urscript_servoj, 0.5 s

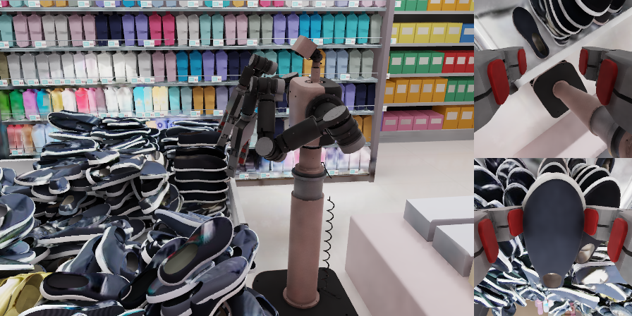R joints -19 109 -153 104 50 -132 95, 411 -158 397, 39 0 -92, -1 100 -1, 69. L joints -146 -106 134 -114 -52 130 -60, 357 107 356, 12 -34 -93, -54 -81 23, 85. Camera 525 1774 1015, -10 -93 -34, -99 10 0
servoj([-0.3335, 1.8994, -2.6744, 1.8231, 0.8693, -2.3058, 1.6612]) # right
rq_move(90) # right
servoj([-2.5440, -1.8435, 2.3349, -1.9975, -0.9090, 2.2716, -1.0540]) # left
rq_move(51) # left

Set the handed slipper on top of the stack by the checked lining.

servoj([-0.3399, 1.8868, -2.6765, 1.7545, 0.8451, -2.2608, 1.6036]) # right
rq_move(206) # right
rq_move(48) # left
